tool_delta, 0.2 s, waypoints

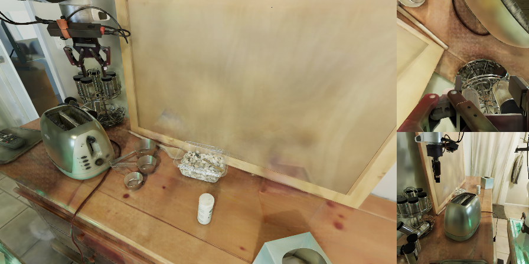R -362 259 695, 1 100 3, -98 1 -19, 61. Camera 544, 4 58 81, 100 -6 0

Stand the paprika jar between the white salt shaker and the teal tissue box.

R465521491499503499501
